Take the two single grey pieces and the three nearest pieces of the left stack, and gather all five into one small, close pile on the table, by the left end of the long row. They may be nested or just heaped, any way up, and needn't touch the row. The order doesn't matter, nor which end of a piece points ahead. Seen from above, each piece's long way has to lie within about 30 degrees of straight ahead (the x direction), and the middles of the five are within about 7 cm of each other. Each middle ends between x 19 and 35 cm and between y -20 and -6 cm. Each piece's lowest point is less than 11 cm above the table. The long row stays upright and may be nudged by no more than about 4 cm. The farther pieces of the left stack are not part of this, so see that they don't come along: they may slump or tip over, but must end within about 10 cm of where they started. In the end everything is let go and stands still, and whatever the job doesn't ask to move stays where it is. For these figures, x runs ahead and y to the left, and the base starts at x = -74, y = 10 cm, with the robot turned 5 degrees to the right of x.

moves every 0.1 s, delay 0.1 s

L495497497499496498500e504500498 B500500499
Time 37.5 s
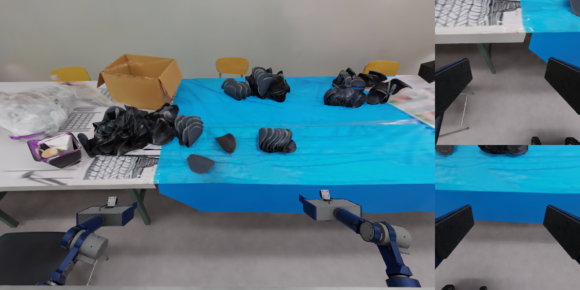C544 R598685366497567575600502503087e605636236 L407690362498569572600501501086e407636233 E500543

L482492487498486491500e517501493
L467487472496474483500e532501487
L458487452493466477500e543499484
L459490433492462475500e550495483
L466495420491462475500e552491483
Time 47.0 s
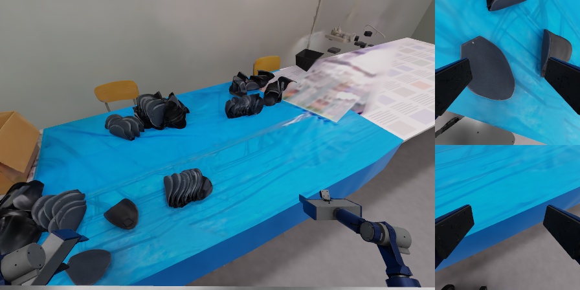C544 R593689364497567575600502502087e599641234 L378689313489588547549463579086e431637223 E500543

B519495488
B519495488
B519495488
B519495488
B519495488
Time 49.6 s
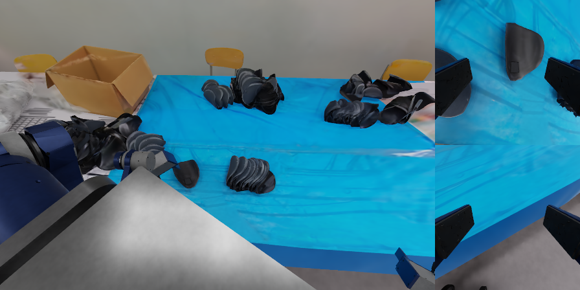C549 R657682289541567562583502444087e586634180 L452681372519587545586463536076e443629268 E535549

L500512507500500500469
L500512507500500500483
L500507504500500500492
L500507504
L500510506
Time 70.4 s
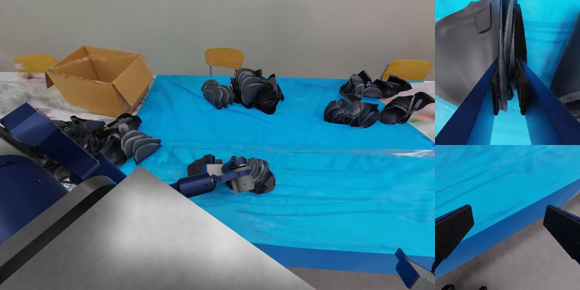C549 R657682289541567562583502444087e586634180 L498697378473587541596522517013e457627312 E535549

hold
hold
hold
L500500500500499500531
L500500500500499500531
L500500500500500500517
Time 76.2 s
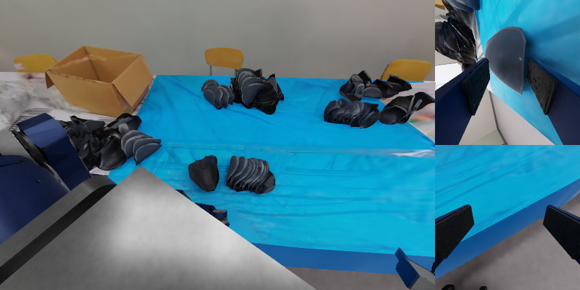C549 R657682289541567562583502444087e586634180 L442702350421549537544587479043e453630283 E535549

L496502501
L497501502
L498501501
L499500500500500500460
L500500500500500500460
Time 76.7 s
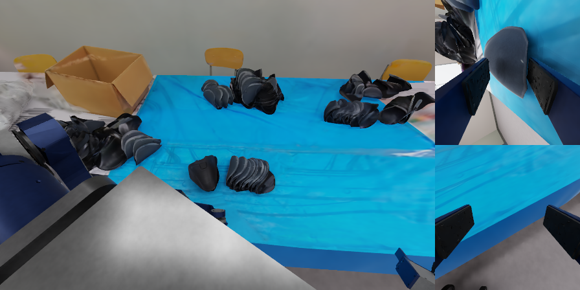C549 R657682289541567562583502444087e586634180 L441703350421549537544587478033e453631283 E535549

L500499500500500500477
L500500500500499499480
L500501500500499499480
L500501500501500500480
hold
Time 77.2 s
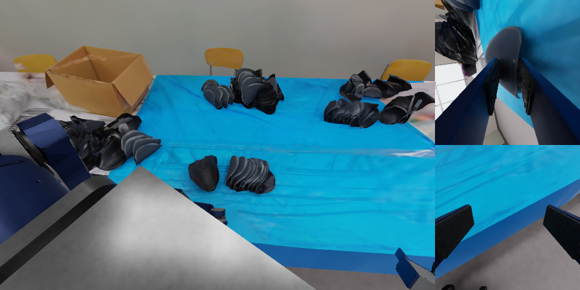C549 R657682289541567562583502444087e586634180 L441703351421549537544587478020e453631283 E535549

hold
hold
hold
L497484501502499502490
L494468503504499505490
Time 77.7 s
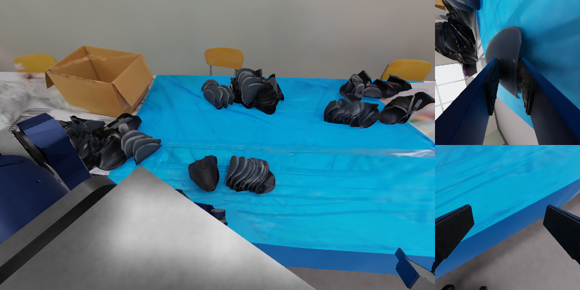C549 R657682289541567562583502444087e586634180 L440700351420547537542588479017e451631282 E535549

L509458507506507502483
L526454511506514497488
L530454511507516495492
L530454511507517496495
L516473505488520511500
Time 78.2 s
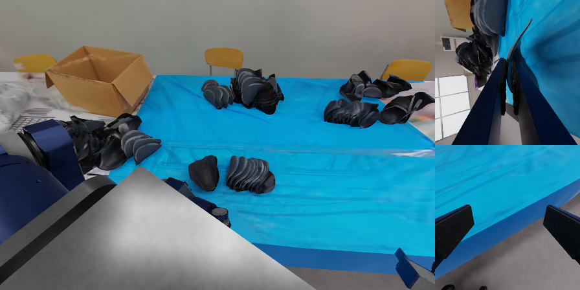C549 R657682289541567562583502444087e586634180 L449680355430544556541589481005e446632275 E535549

L503493500470522527500
L499499500465522532496
L500499501465523532496
L500499501465523532496
L500499500466523533496
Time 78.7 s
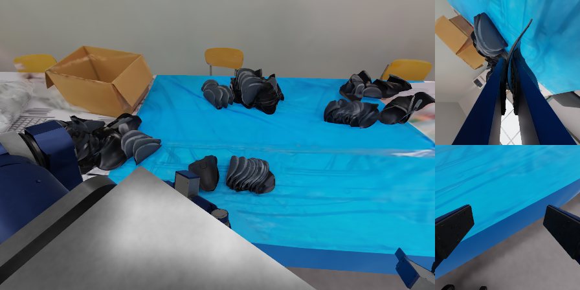C549 R657682289541567562583502444087e586634180 L452675356433544560480568429005e441633277 E535549

L500499500466523532496
L499499501465523532496
L499499501465523533496
L500499500465523532496
L500499500465523532496
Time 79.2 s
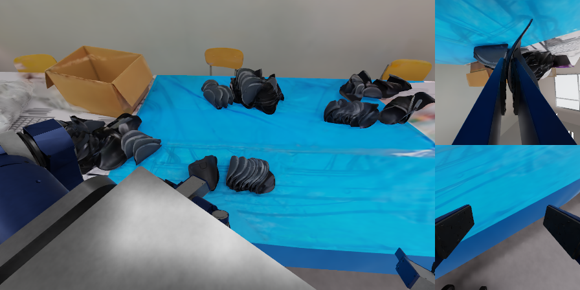C549 R657682289541567562583502444087e586634180 L452675356433543561429486431005e438634283 E535549

L500499501465523532496
L509492505479519523496
L518486508493516514496
L522484509496515511496
L522483509496515511496
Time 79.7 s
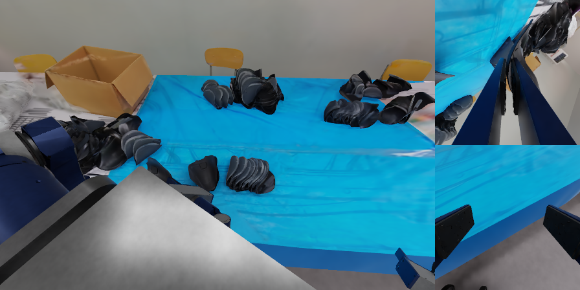C549 R657682289541567562583502444087e586634180 L458671358439539569431431477005e436635291 E535549

L513490505498509506496
L503497501
hold
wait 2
L506501504499503502496e503499500
L523507513496512508496e509499498
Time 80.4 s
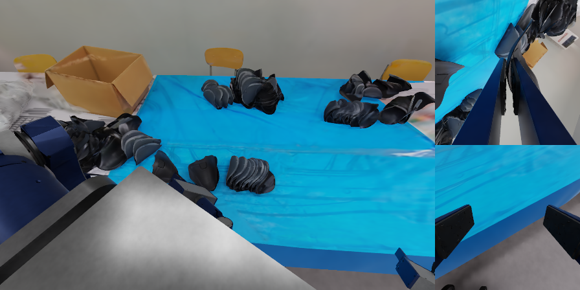C549 R657682289541567562583502444087e586634180 L461669360443536573434427485005e437635293 E535549

L543514522493522515496e515498497
L558519525491528520496e519497496
L562521521491530522496e519497496
L555519513492526519496e516497496
L536513506495517512496e510498497
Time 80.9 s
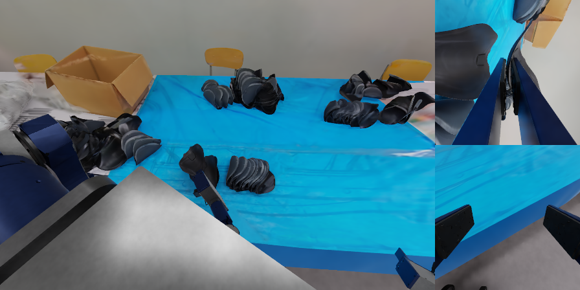C549 R657682289541567562583502444087e586634180 L487678370468534589462410520005e443634291 E535549

L515505502498507505496e504499499
L503501500
L500499500
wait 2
L500506500
L500511500
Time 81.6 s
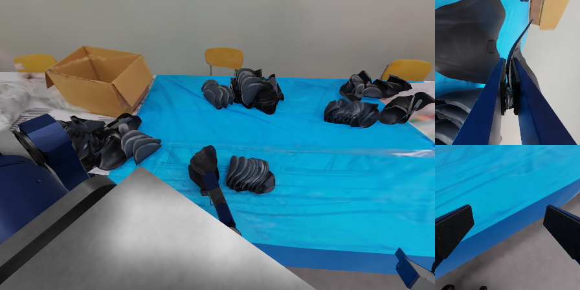C549 R657682289541567562583502444087e586634180 L493681371475534591472408527005e446633291 E535549

L500512501
L500511501501499499496
L500509500
L501508500
L501506501
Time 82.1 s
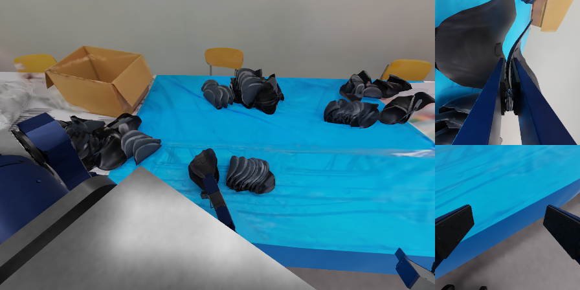C549 R657682289541567562583502444087e586634180 L493686371474534591471408526005e448633292 E535549

L500506501
L500506500
L500506500
L500505500
L500504500
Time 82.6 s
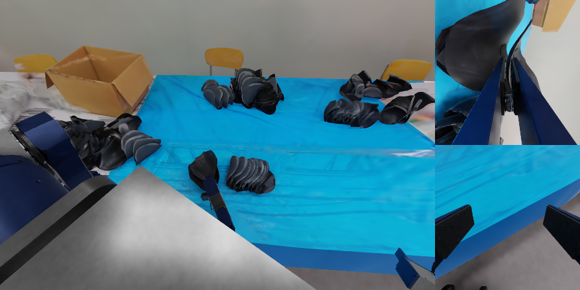C549 R657682289541567562583502444087e586634180 L493690371474533591471408526005e450632292 E535549

L500504500
L500504500
L500503501
L501503501
L500503500
